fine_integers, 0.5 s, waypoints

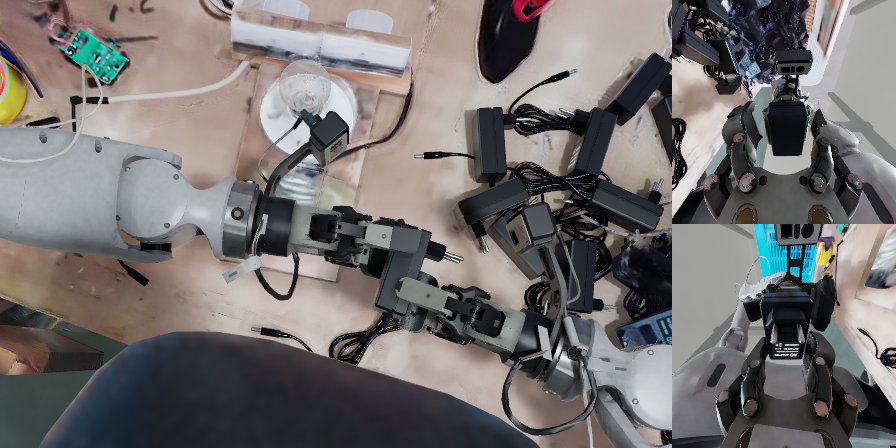R 276 -38 219, 6 100 1, 0 1 -100, 52. L 320 -29 217, 17 -99 -1, 1 -1 100, 72. Camera 191 1 1007, 16 5 -99, 32 -95 0
27607,-3821,21886,-15646,490,-414,5243,31956,-2894,21696,15742,1408,1307,7175

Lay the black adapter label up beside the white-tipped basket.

27032,-8071,21134,-16132,179,-388,1179,31975,-2826,21684,15748,1401,1324,7160
